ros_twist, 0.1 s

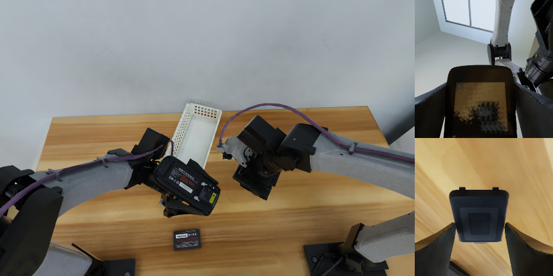R 198 -115 93, 16 21 -96, 85 -53 2, 59. L 132 42 197, -49 -86 -11, 87 -49 -2, 75. Camera -47 72 742, 52 -7 -85, -8 -100 4

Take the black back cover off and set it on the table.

right_twist: {linear: {x: 0.005, y: 0.015, z: -0.125}, angular: {x: 0.08, y: -0.05, z: 0.03}}
right_gripper: {position: 0.018}
left_twist: {linear: {x: 0.000, y: 0.000, z: 0.000}, angular: {x: 0.00, y: 0.00, z: 0.00}}
left_gripper: {position: 0.034}
